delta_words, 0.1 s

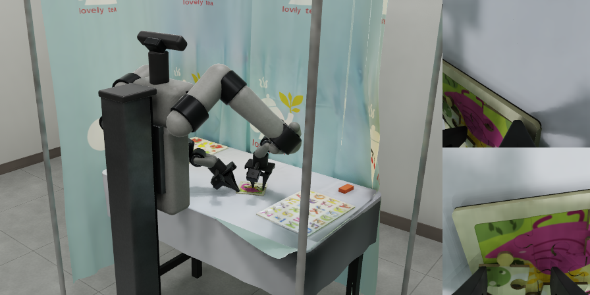R 140 802 1778, -3 99 11, -94 -7 33, 37. L 60 809 1762, 66 75 -7, -74 67 11, 0. Camera 822, 0 34 94, 100 0 0

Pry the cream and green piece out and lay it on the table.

R right 5 up 2 away 4 tipnear 6 cw 5 tipright 1 close 1 L left 14 down 18 near 3 tipnear 1 tipleft 3
